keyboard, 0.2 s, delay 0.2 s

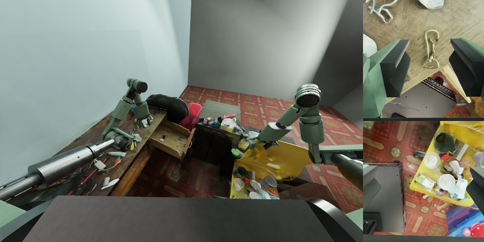R 446 524 327, -1 100 3, 100 1 -1, 75. L -278 567 557, -1 100 -1, 82 1 57, 37. Base. Camera 630, 0 68 73, 100 0 0

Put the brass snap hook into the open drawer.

L> d1 f12 w3 i1 e2 l1 x5
